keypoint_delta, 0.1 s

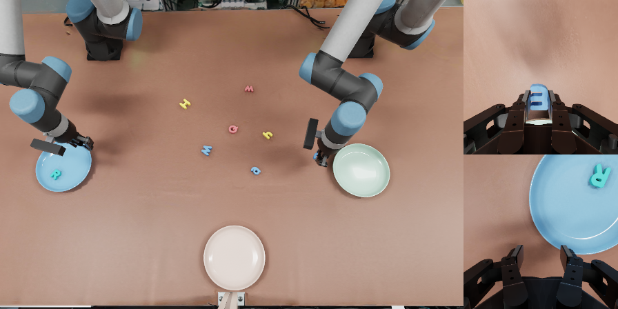R -537 948 379, 0 100 0, -96 0 27, 49. L 279 966 343, 0 100 0, 27 0 96, 22. Camera 1048, -2 94 34, 100 2 0

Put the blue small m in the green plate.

R563496541498499515502499486 L544493485494500480506500521
